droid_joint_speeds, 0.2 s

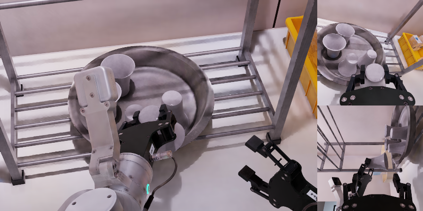R joints -7 41 -15 -120 128 6 -7, 467 -126 185, 82 57 0, 0 0 -100, 69. L joints -38 20 44 -108 -82 27 56, 561 6 199, 86 -33 -38, -18 -90 39, 35. Camera 116 76 782, 62 -12 -78, -18 -98 0

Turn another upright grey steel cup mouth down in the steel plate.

[0.00, 0.00, -0.01, 0.00, 0.00, -0.01, -0.02, 0.00, -0.40, -0.08, 0.27, 0.27, 0.16, 0.43, 0.08, 1.00]
